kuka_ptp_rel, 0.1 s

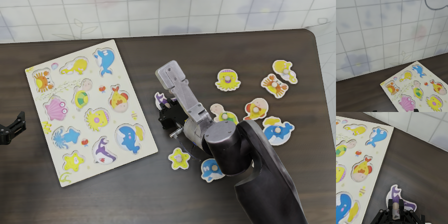R joints 14 4 -26 -92 6 56 5, 501 -5 31, 61 36 -71, 51 -86 0, 11. L joints 6 25 -18 -116 -6 56 -37, 463 318 160, 78 -24 -58, -30 -95 -1, 69. Camera 163 23 978, 32 -3 -95, -8 -100 0

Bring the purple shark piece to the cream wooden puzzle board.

R: PTP_REL {A1 -0.05, A2 -0.01, A3 -0.02, A4 0.13, A5 0.00, A6 -0.15, A7 0.00}
R: GRIP(0.0)
